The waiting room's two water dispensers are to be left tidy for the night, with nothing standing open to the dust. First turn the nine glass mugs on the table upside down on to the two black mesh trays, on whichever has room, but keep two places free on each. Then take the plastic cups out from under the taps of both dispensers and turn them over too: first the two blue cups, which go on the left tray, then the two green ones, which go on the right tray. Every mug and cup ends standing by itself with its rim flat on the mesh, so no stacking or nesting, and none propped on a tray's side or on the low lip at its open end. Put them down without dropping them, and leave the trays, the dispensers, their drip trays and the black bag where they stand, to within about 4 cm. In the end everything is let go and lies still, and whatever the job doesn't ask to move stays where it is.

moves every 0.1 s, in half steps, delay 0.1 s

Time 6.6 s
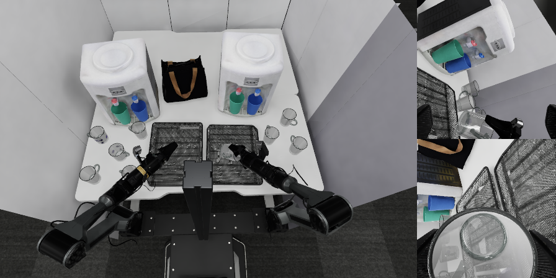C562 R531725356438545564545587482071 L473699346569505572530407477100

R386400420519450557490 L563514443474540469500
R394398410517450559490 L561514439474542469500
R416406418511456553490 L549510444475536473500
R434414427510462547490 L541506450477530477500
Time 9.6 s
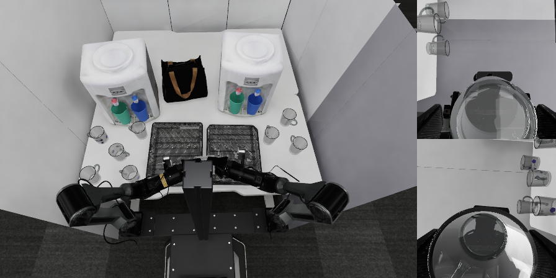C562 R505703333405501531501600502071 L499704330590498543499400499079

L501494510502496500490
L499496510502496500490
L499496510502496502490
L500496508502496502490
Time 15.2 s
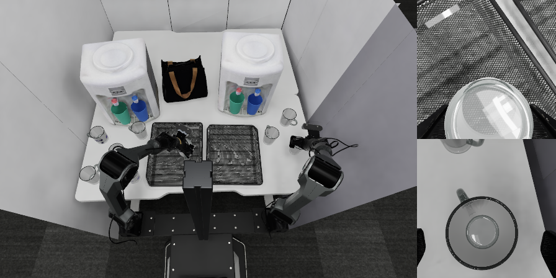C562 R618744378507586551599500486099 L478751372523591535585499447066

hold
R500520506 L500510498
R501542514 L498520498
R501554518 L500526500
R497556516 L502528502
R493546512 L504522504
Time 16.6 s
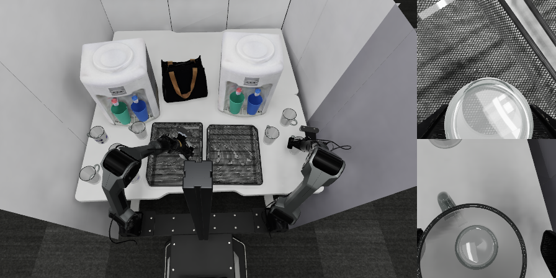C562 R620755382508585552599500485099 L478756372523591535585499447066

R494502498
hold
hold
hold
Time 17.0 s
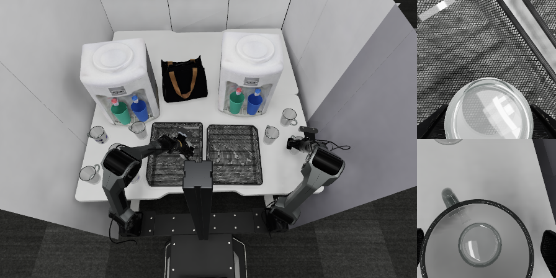C562 R619756381508585551599500485099 L478756372523591535585499447066

R500500500500500502460 L500500500498500500527
R500500500500500502460 L500500500498500500527
R500500500500500500460 L498484496498500500519
R500500500500500500460 L496468494
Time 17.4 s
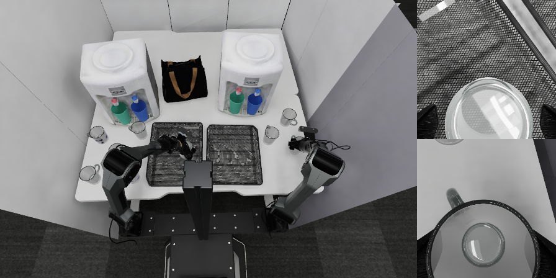C562 R619756381508585551599500485070 L478756372523591535584499446091

R500488500502500500460 L491438490500494498500
R498476498502500502460 L487414485502490494500
R494448492 L479406485509480486500
R493422488 L473410485513472479500
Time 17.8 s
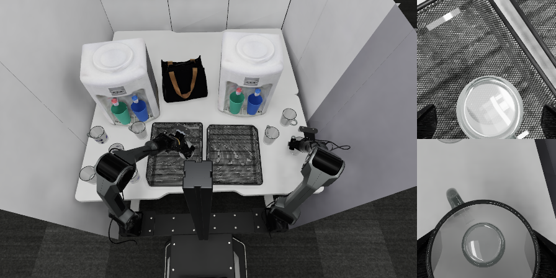C562 R618755381507586551599501486070 L477746371525589538586498449092

R487398479508510496490 L469430482515468473500
R481386473512520493490 L469446482518468469500
R465396478524530493490 L477454487518468465500
R449410487534534496490 L483456487518470461500
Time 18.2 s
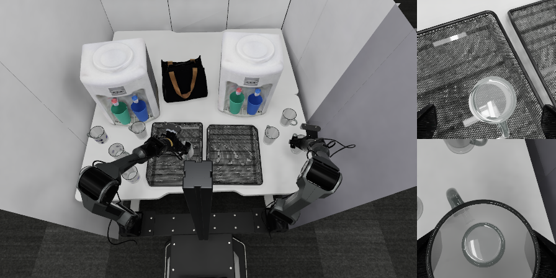C562 R614741376510585552598500481070 L473735369530581551592489463092

R428422502550532505490 L491458488516472457500
R417422518562528511490 L495460486516476455500
R398418527569516526490 L501462484513478451500
R402418529567510529490 L505460480511480446500
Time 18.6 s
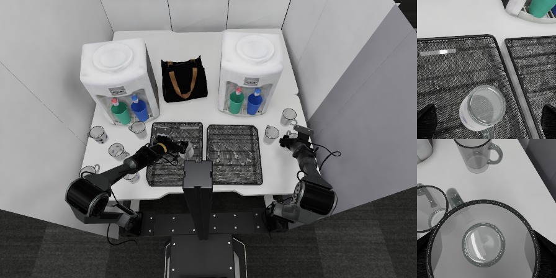C562 R600733374515573566594509468070 L471729367538567563593471475092

R421428526556504531490 L505472486506486460500
R403428521554490541490 L511472483504492458500
R377424518555482551490 L517468479504494454500
R347420508553472565490 L524464471501494444500
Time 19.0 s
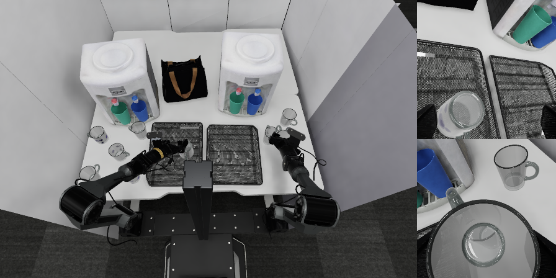C562 R585726376505557582590534472070 L472724365547554570585450482092

R340418500546466570490 L526462467499498442500
R339418484536462574490 L528462463495500442500
R337420472528456576490 L530462459493504442500
R342424456516452575490 L532462456491508441500
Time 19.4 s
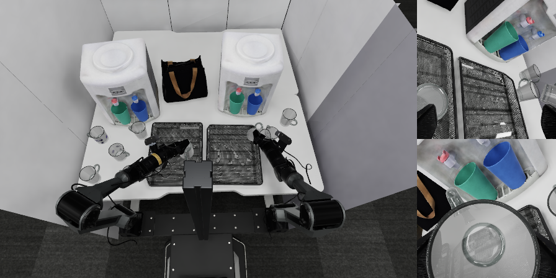C562 R560719374473538588573568493070 L477719360560538570565425485092

R347428444508450575490 L532462454489510441500
R353436428498446574490 L533462452485514443500
R358440419490444572490 L531462449483516445500
R367444407482444569490 L529464447479520447500
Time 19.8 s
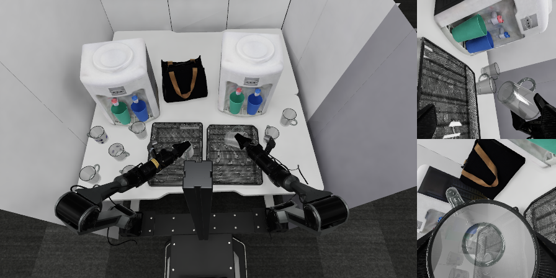C562 R536713364440522577543590507071 L482713353573521565537408489092

R371444399477442565490 L527466443476522451500
R390448410477450555490 L523470451478520457500
R406452423478456545490 L518476457480516465500
R428458454488472531490 L512484469485512475500
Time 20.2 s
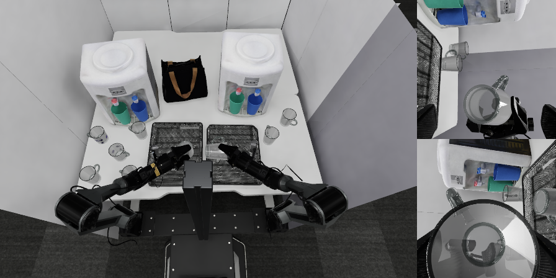C562 R516710349416512553513599499071 L487707345583507555509400498092

R441460479497484524490 L507490476489510483500
R462460500503494518490 L505496486494506492500
R480458509507500516490 L502502492
R491458510509502514490 L500504496
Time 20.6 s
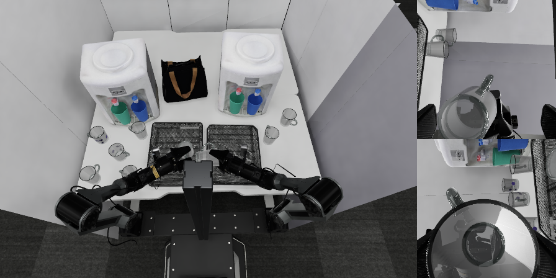C562 R508710343410510543507599492071 L488705342586501551499400503092

R493458510509502514490 L500506498
R494458508509500512490 L500506498
R494460508511500513490 L500506498
R494466506509500510490 L498506500
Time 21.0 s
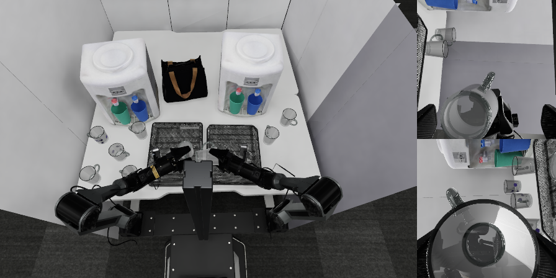C562 R508709344411508544506600493071 L488705342586501551499400503092

R498474504508500508490 L498504500
R498488502
R500496500
hold
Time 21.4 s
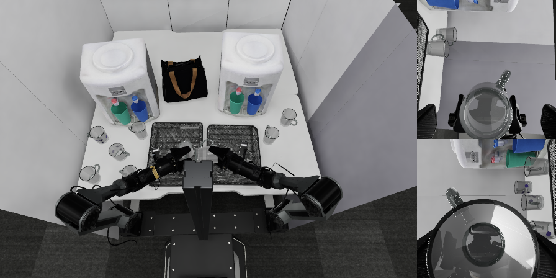C562 R507705345410503544501600496071 L488705341586501551499400503092

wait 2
L530500502500500500495
L558500505500500500495
L566498509502498500490
L557496517502496500490
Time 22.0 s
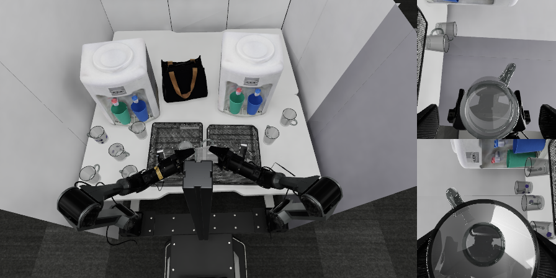C562 R507705345410503544501600497071 L493706340587501549499400504086

L537496514502496500490
L523496511502496502490
L512498509502498502490
L508498508502498502490
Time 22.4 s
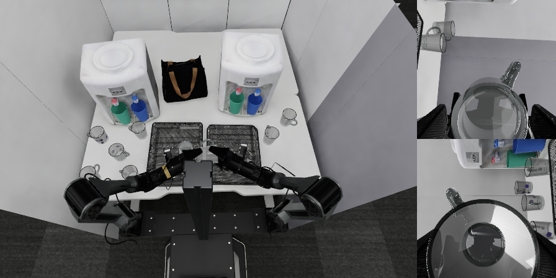C562 R507705345410503544501600497071 L499706341586501550499400503071

L506498506500498500490
L504496506502498500490
L504496506502498500490
L504496504502500500490
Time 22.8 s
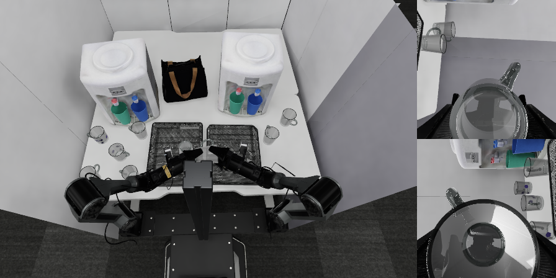C562 R507705345410503544501600496071 L499706342586501551499400503061

L504496504502500500495
L504498504500500500495
L502498504500500500495
L502498502500500500505
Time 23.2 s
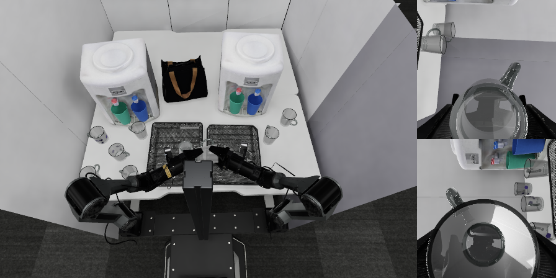C562 R507705345411503545501600497071 L500706342586501551499400503061

hold
hold
R498500498498498500530 L500498500500500500490
R498500498498498500530
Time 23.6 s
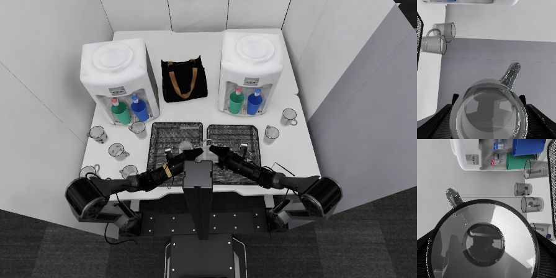C562 R507705345411503545501600497072 L500706342586501551500400503061

R498500498498498500525
R500510500498500496506 L500490498
R502510500 L500488498
R502510502 L500488498
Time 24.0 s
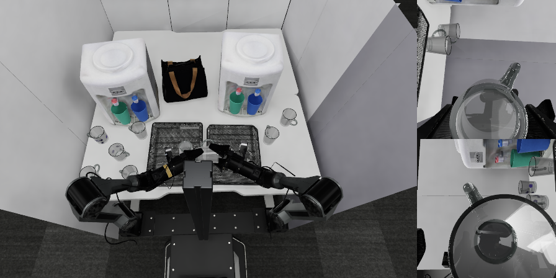C562 R507703345410501544499600497099 L500707342586504551502400505061

R502510502 L500488498
R523514515502508492500 L474492499506498502490
R547516528507512486500 L448494499510496509490
R569526566518526471500 L433508509522490531490
R581538594524538455500 L431526515531484554490
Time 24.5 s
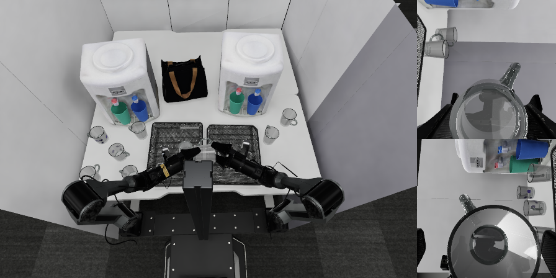C562 R509703347411501546501600499099 L497705343585503552502400502061

R588548613527544443500 L437538521534482572490
R594544623529546439500 L439542523534482582490
R602544621523546435500 L443542523530486586490
R608550620517546433500 L445538523528490588490
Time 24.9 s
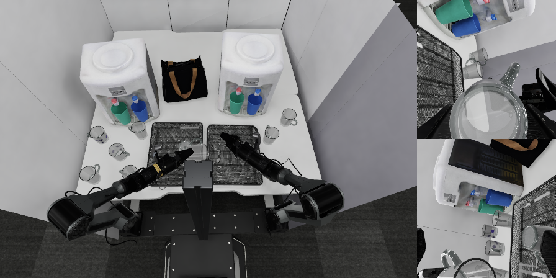C562 R522708362424514564528595511099 L487710345578520560535407485061

R617556610510542430500 L451534518520498587490
R623560602504540428500 L455536510512506587490
R630564589496534426500 L460538502501516588490
R634566579490532423500 L464540494497524592490
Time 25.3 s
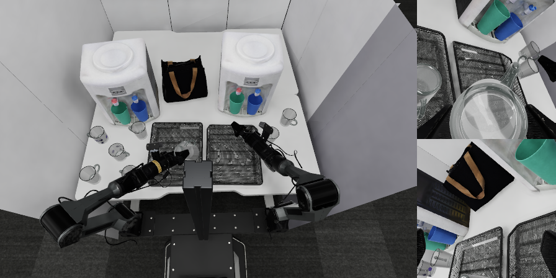C562 R541715382453533582567574508099 L478716349558549564577442474061

R637572563478524423500 L473540481487536591490
R640576551470520424500 L481546471477542589490
R636582533460510428500 L488562461472548583490
R631586519451502431500 L490574457468552576490
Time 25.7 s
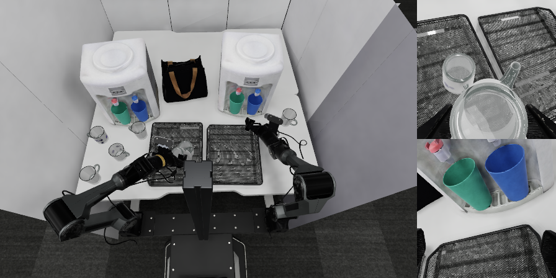C562 R560724392479551583589545495099 L475720347542573554589478461061

R612582502447494441500 L493602474475536551490
R575562492458488462500 L493578486484518529490
R565560485456480468500 L496590500491504512490
R549556482457476480500 L498588506496500506490
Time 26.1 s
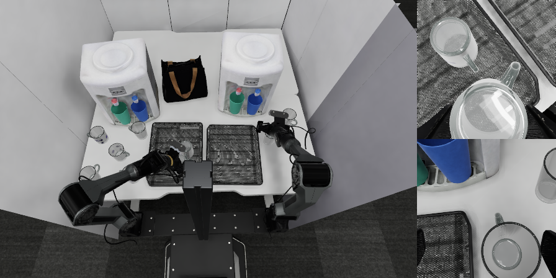C562 R579735395500575566599509491099 L475733343526590535581499442061

R541554480457472484500 L496592508
R523542481464476492500 L492572504
R515532483474480497500 L490552501
R507522488484488501500 L490530499
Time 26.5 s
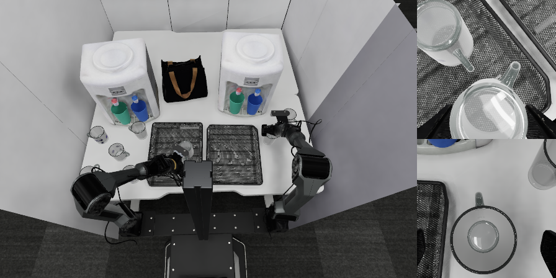C562 R585741393499586551600499504099 L476745344526590534581500441061

R505516490490496501500 L488518497
R502512494494500502500 L486514495
R502510494 L486514495
R502510494 L484514495496496504490
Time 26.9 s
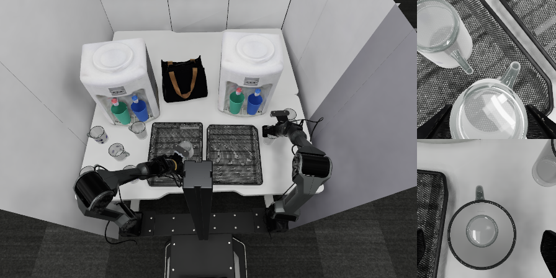C562 R585742392497588547600499508099 L477747345526590535581499441061

R502510494 L484512495496496504490
R502510496 L488510495
R502508496 L492506496
R502504498 L494504498
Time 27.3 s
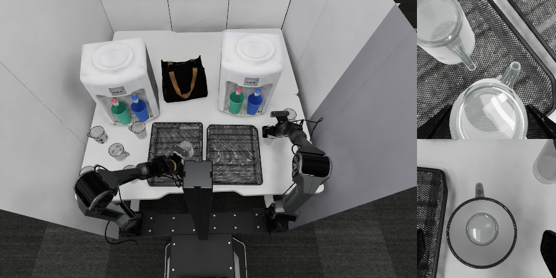C562 R585743392497589546600500508099 L476748344525590534581499442060

L496502498
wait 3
R498522506 L498512498
R497544512 L498522498
R497556516 L500528500
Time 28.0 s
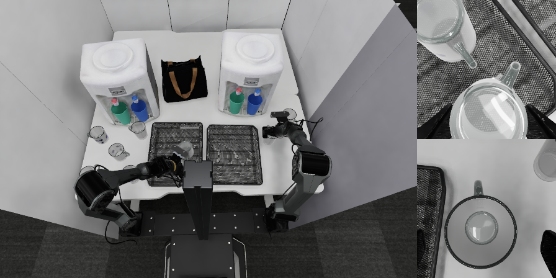C562 R585744392497589545600500508099 L475748344525591534582500442060

R495558516 L504524502
R493546512 L508516504
R494536508 L508510504
R496520504 L506504502
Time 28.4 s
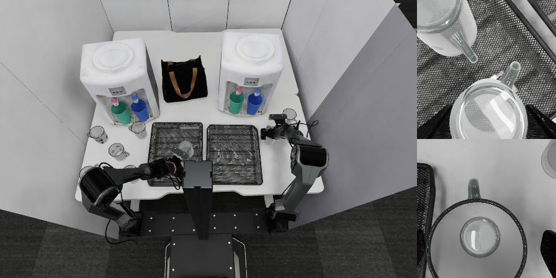C562 R586754394497589545600501506099 L474753344523591534582501442060

R494510500 L504504500
R494506498 L502504500
R494504498 L502504498
R494504498 L502504498
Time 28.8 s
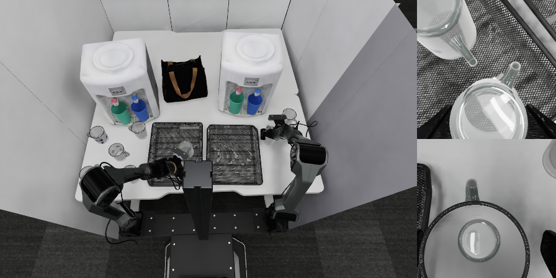C562 R586755395497589545600501506099 L475753344524591534582500442060

R494504498
R496504498
hold
hold
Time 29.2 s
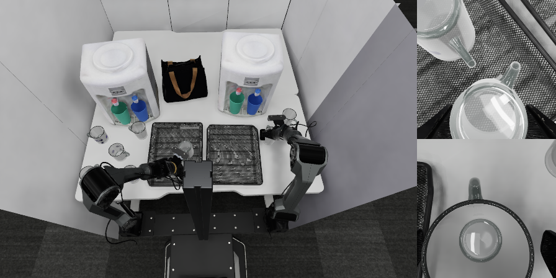C562 R585756395497589546600500507099 L475753345525590535582500442060

hold
hold
R500500500500500500460 L498502498498500500532
R500500500500500500460 L498502498498500500533
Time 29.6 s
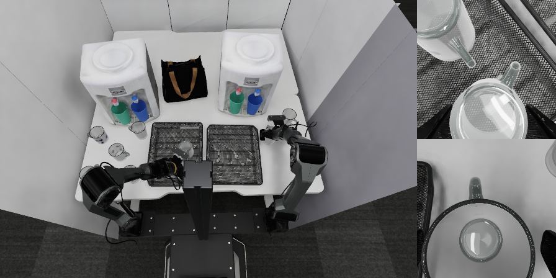C562 R585756395497589546600500507099 L475753345525590535582500442060

R500500500500500500460 L500476504502500498522
R500500498500500500460 L504450508504496496500
R498482496500500502460 L517412527511486479500
R498466492500500502460 L530382546520478461500
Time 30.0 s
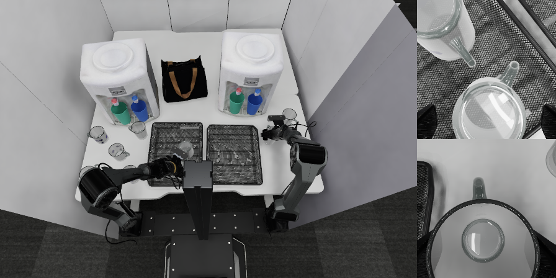C562 R585756395497589546600500507070 L475750345526590535582499443091

R493428482502502502490 L539368554525472445500
R489392477508506502490 L541364558527470437500
R461370472530518510490 L539364552528470431500
R432366466545528518490 L538362548526472427500
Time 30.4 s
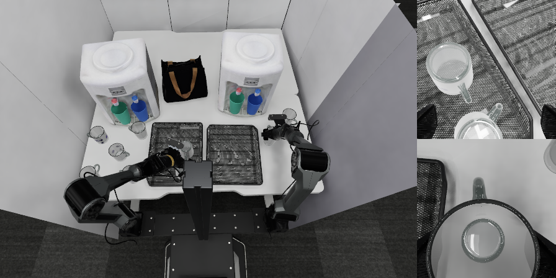C562 R583747391496589546600502506070 L481733352541576550587483454091

R400386463554530537490 L530372536520478427500
R383400468561528551490 L525386523516482429500
R371410471559516567490 L518404507508486428500
R363412471554510577490 L514414497504492430500
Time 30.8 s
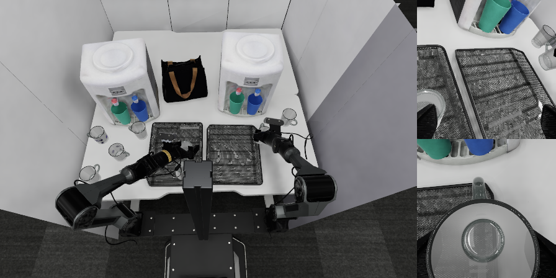C562 R567733382489574566598520494070 L486716358558551563581453463091

R358412465544498586490 L513426485497496432500
R352410456535486590490 L511436477493500432500
R353410442523476591490 L510450466487504433500
R355412431515472593490 L508462458481508435500
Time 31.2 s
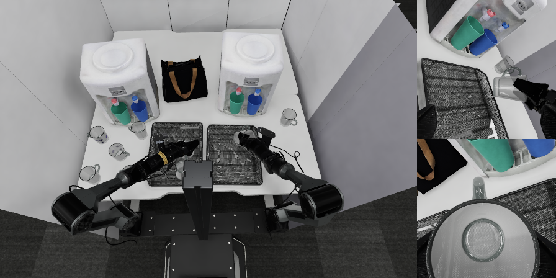C562 R548726375467554577584554498070 L488708356569532565563429469091

R364412417503466590490 L507472450475510439500
R371414407495462590490 L505480444473514441500
R383414396486456585490 L501488440469514444500
R392416386480452583490 L499492438465516446500
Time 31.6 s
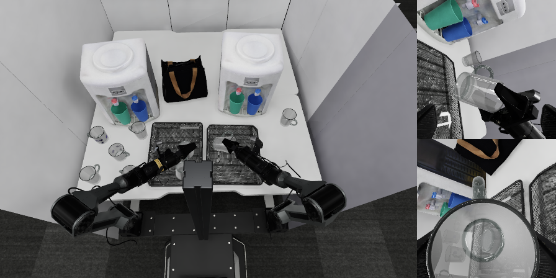C562 R526719362436532570551586506070 L489706349579516559534408480091

R413426397478456571490 L499496444466516456500
R431434408479460559490 L498496452472514465500
R453446434484470543490 L498496466479510475500
R468454450488478533490 L497496476485506481500
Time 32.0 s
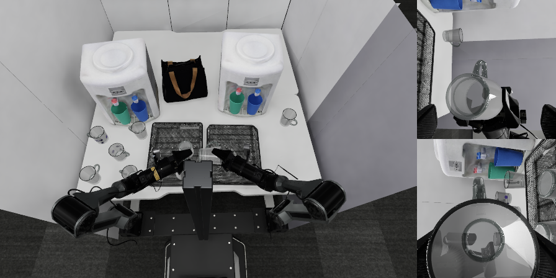C562 R511710344413512548512599498070 L489706339586505550506400500091

R481464473495486522490 L499496488493504490500
R489468487501492516490 L500496494
R492472496503496512490 L500496498
R494472498505496510490
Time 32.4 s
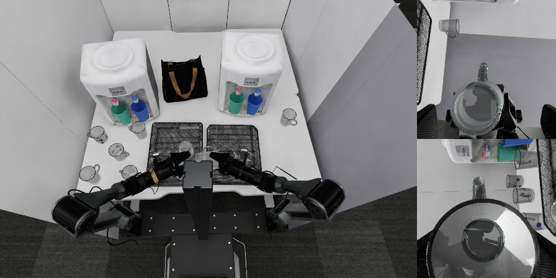C562 R508709340410507542505600493070 L488706337588502548500400505091

R494472498505496510490
R494472498505498510490 L500496502
R494476498504498508490
R496482502504500506490
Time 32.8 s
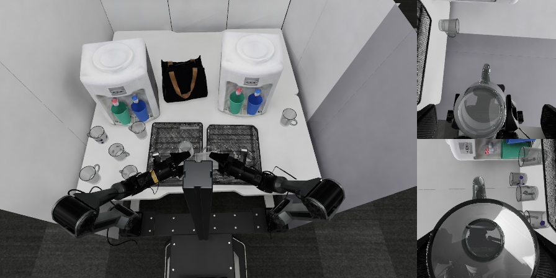C562 R508707339409505541503600494070 L488706336588502548500400505091

R498486504
R498486504
R500490504
R500496502
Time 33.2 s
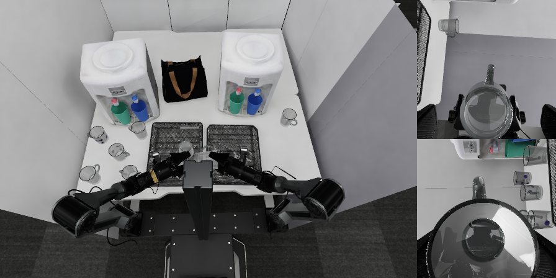C562 R507706339409503541501600495070 L488706336588502548499400505091

hold
hold
hold
L530498502502500500495
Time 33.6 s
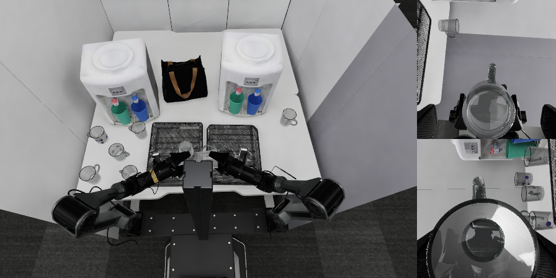C562 R507706339409502541500600495070 L488706336588502548500400505091

L558498503502500500495
L566498505500498500490
L554502511498494502490
L534504510498494502490
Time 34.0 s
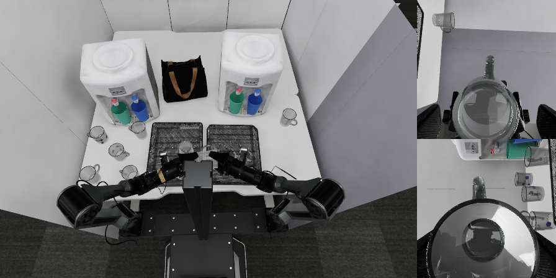C562 R507705339409502541501600496070 L497705336589500546499400503082

L520506507498496502490
L510506505496498502490
L504506502496498502490
L502504502498498502490
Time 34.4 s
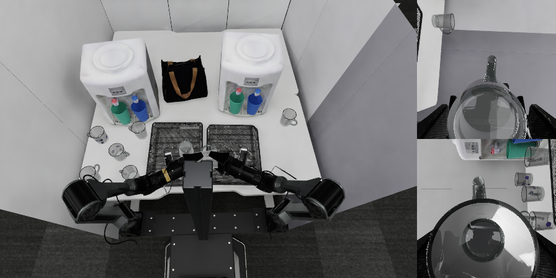C562 R507705339409502541501600496070 L500706337588501548499400503067

L502506502498498502490
L500504502498500502490
L500502502498500502490
L500504502498498502495
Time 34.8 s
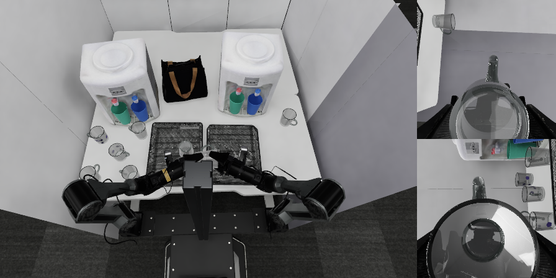C562 R507705339409502541500600496070 L500706337588501548500400503061

L502502500498500502495
R500502500498498498531 L500502500498500502460
R500500500500498498531 L500502500498500500460
R500500500500500500525 L500502500498500500460
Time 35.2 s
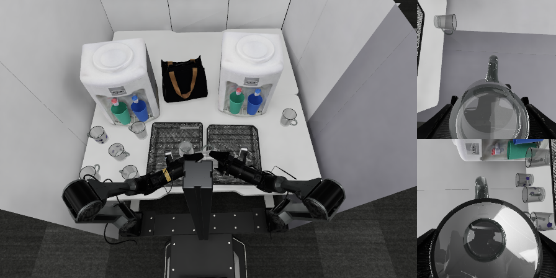C562 R507705339409501541500600496084 L500707337588503548501400504061

R500508498498500498506 L500492498
R502510498 L500490498
R502510500 L500490498
R502510500 L500490498
R526510503500504496500 L478490501504498498490
R552510509502506494500 L456492504506496500490
